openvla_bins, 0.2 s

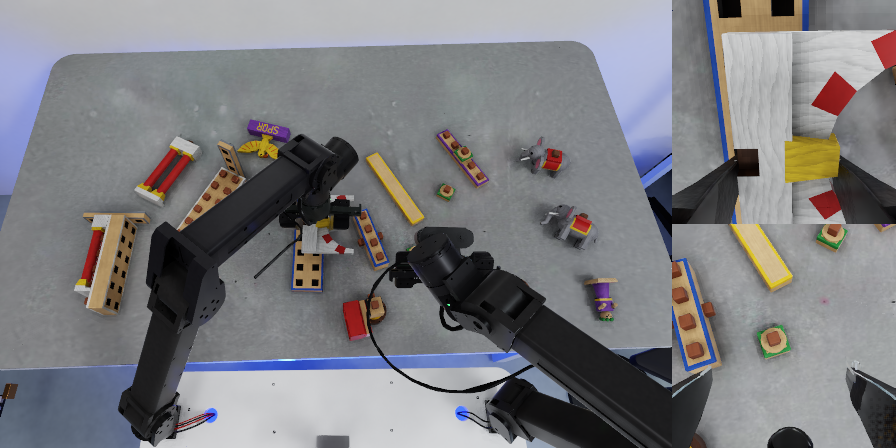R 170 61 745, 0 -23 97, 100 1 0, 78. L -40 7 859, -1 41 91, 100 3 0, 53. Camera 847, 0 -41 -91

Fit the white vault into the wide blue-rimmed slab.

128 128 128 128 128 128 224 132 129 131 128 128 128 35
